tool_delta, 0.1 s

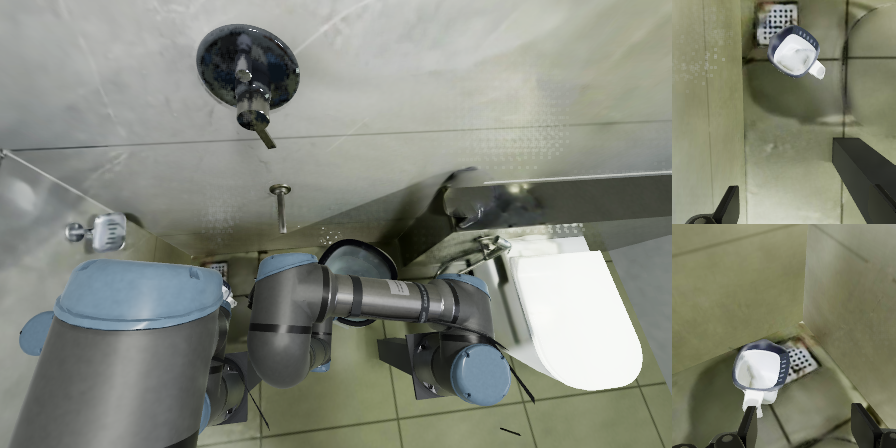R -243 1061 137, -69 68 27, 37 0 93, 67. L -470 858 -7, 0 100 0, 99 0 10, 87. Camera 1457, 6 94 35, 100 -6 0

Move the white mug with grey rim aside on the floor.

R490492522502503496499 L500500500500500500501
